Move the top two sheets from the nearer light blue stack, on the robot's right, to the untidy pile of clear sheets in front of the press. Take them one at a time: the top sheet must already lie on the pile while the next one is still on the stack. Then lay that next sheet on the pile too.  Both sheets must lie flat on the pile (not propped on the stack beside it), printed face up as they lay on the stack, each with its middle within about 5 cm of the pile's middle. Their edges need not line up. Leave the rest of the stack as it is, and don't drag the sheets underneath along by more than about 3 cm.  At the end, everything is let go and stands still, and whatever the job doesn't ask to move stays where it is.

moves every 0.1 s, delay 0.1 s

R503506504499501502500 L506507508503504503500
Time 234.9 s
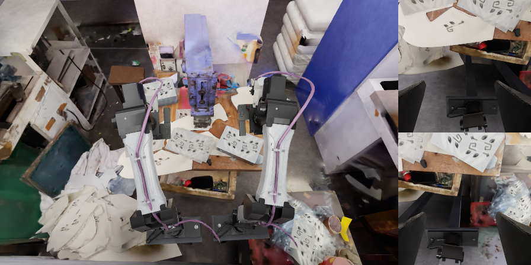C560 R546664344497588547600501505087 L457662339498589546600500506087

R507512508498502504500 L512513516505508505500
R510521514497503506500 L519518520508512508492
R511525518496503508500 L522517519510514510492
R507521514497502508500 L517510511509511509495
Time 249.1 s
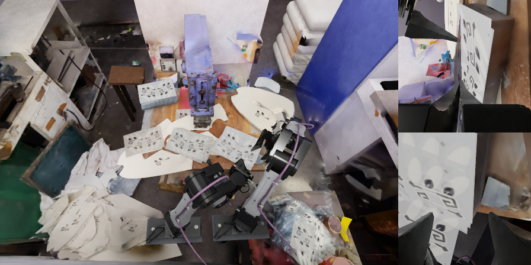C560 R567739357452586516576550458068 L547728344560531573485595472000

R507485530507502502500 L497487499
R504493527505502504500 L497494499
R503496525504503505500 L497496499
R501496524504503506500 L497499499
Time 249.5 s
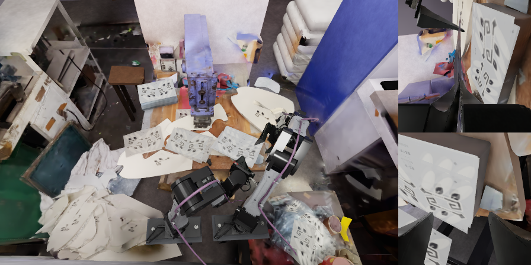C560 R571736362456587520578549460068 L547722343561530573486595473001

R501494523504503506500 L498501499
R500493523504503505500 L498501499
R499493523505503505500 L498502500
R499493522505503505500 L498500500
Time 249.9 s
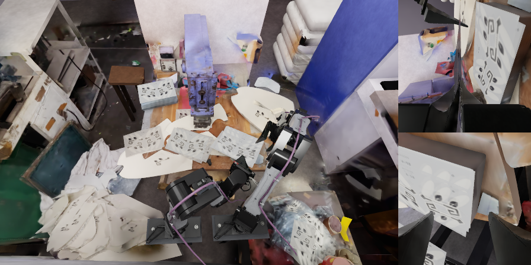C560 R573737366456587519578548460068 L547719343561530573486595472001

R497493520504503506500 L498501500
R496494518504503506500 L499503501
R495494516504503506500 L499506501
R494493515504503506500 L499508501
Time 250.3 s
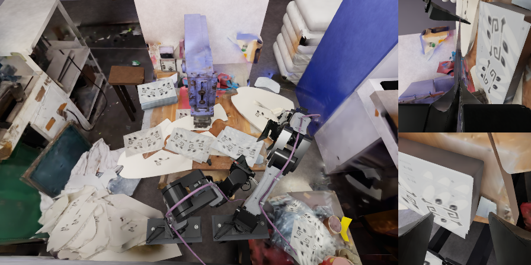C560 R574737367456588519578548460068 L547717343561530574486595473001

R494493516504503506500 L499507501
R494493515504503506500 L499507501
R493494513504502506500 L500506501
R492495509503502505500 L500504501
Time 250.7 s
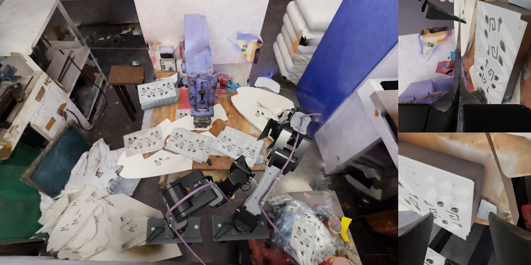C560 R575736369456587521578549460068 L546718342560531573485595472001

R493496507502501504500 L500504501
R495497504502500503500 L500504501
R498498502 L501503501
L501503501
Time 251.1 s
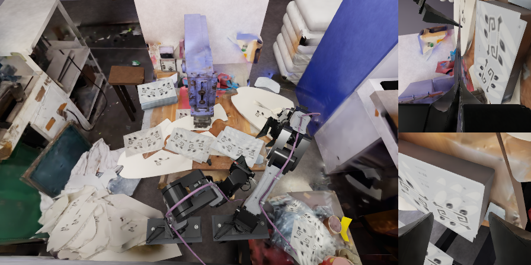C560 R573735371452584524574554460068 L546718342560532573485595472001

L501502501
hold
L501499501
L501498502
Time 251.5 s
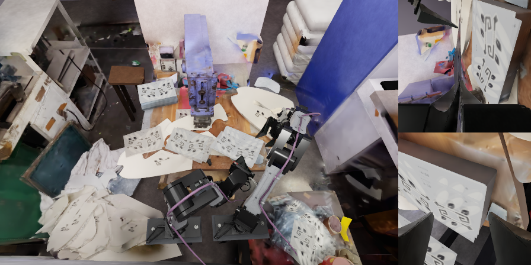C560 R573735371451584524574554460068 L546719342560533573484594471001

L501498502
L501498501
hold
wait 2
L486499499500499500500
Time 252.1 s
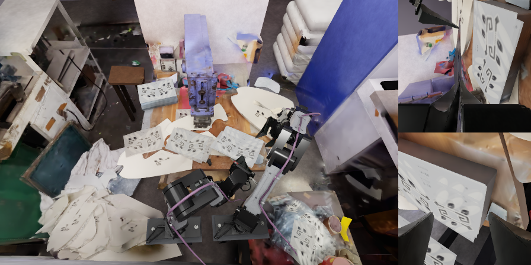C560 R573735371451584524574554461068 L546719343560532573484594471001

L471498499499497500500
L470499498
L463498498498497500500
L459502497497498501500
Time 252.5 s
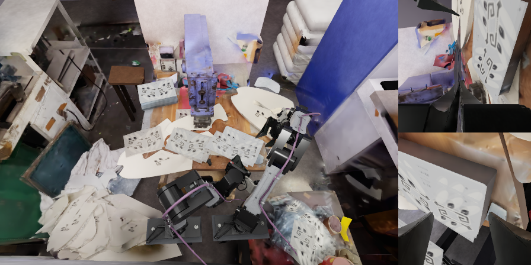C560 R573735371451584524574554461068 L540718343557532575485594471001

L452502497497498502500
L467502496
L470505499498500501500
L466509503498500502500
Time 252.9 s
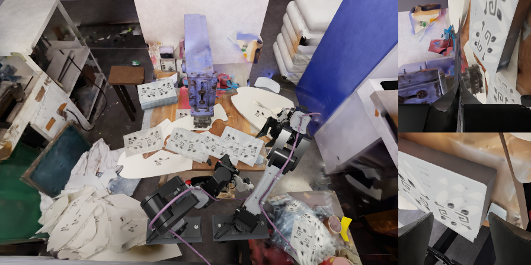C560 R573735371451584524574554461068 L528717344553534577487594468001

L457511505497500503500
L471508500498502503500
L476509502498504502500
L474513507498504502500
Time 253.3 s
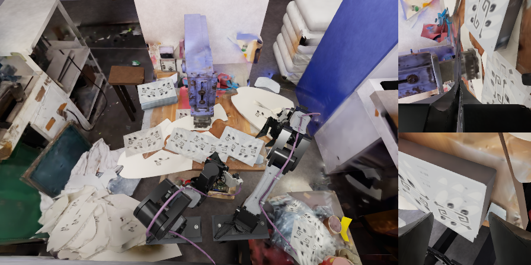C560 R573735371451584524574554461068 L516719348549536579488593465001

L465516511498502503500
L479517503497504503500
L481520502497505503500
L479520507497505503500
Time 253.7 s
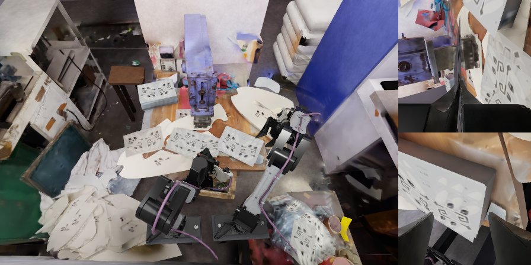C560 R573735371451584524575554461068 L506721354546536581490593464001

L471524512496503504500
L484516506497505503500
L491512511500505501500
L494511516501505500500
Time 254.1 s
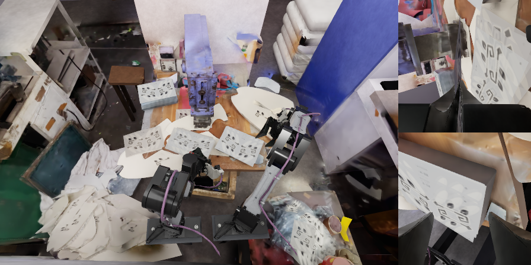C560 R573735371451584524575554461068 L497728358544541580489591459001

L490517517500503501500
L492514513500504501500
L495510509500504501500
L500508507501504501500
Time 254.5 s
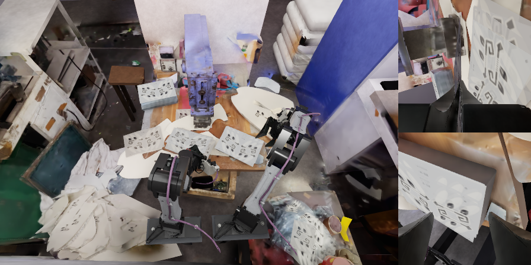C560 R573735371451584524575554461068 L493733364544542580489590458001

L503507505501504501500
L503508504500503501500
L503507503
L503506503
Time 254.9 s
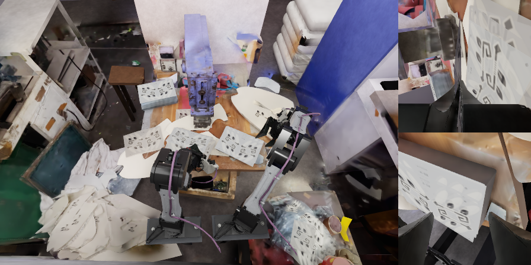C560 R573735371451584524575554461068 L493735367545542579488590459001

L503507503
L503508502
L502505501
L502503499
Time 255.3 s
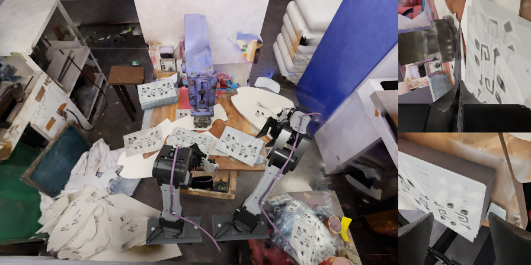C560 R573735371451584524575554461068 L493738368545542579488590459001

L502500498
L502500498
L502500498
L502500498
L502500498
L501500498
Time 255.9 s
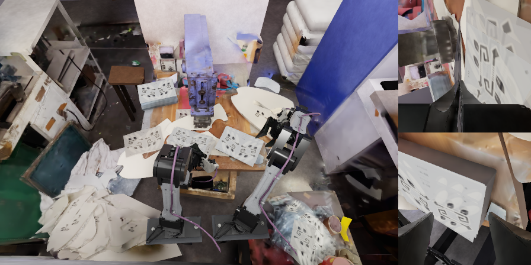C560 R573735371451584524575554461068 L493738368545542579488590459001

L501501498
L500501498
L499501498
L499502498
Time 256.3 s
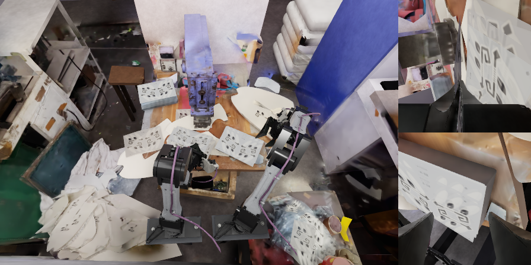C560 R573735371451584524575554461068 L494737368546541579487591460001

L499502498
L499502498
L499502498
L499502498
L499502498
L499502498
L499502498
L499501499
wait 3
L500497502500500500520
L500494504500500500520
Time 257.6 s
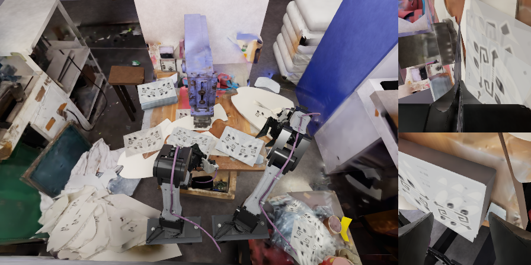C560 R573735371451584524575554461068 L494738368546542578487591460001

L500498502495500501516
L500498502493500503500
L501494506493500504500
L501490511495500504500
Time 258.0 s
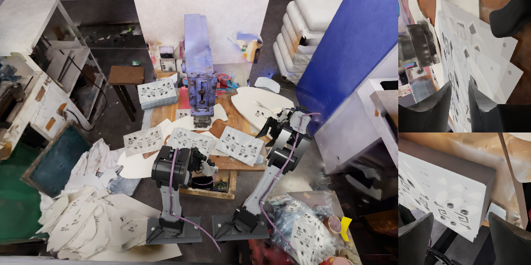C560 R573735371451584524575554461068 L493745363545556570484582445021

L501490513495501504505
L502491512495501505505
L498489501498500504500
L494488489
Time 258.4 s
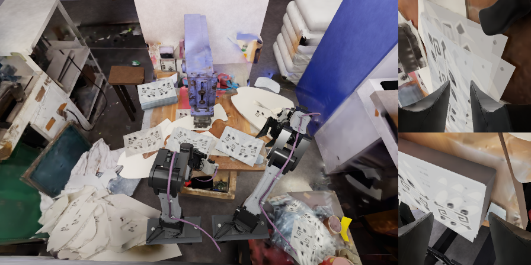C560 R573735371451584524575554461068 L492747363542566562481573435025

L492487480503500501500
L490487476503500501500
L494477479505501500496
L500467482507502499500
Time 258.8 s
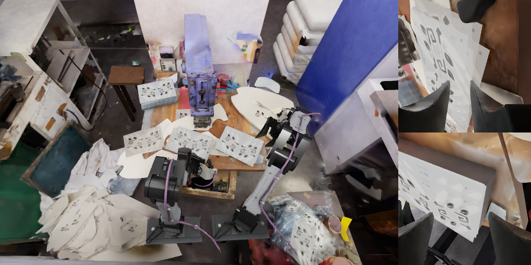C560 R573735371451584524575554461068 L490746356541568561480572434025

L515464487510503497500
L529467489511504496500
L533478488508503496500
L533481489507501496500
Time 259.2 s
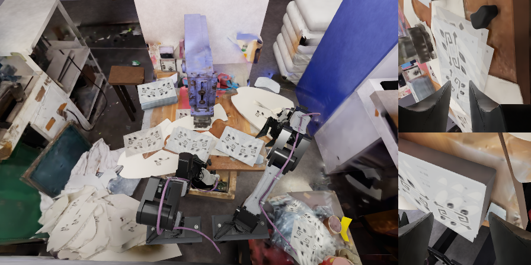C560 R573735371451584524575554461068 L494736349545561565478578441022

L534482490507500496500
L531484491507499496500
L531486491507498496500
L532488490507498496500
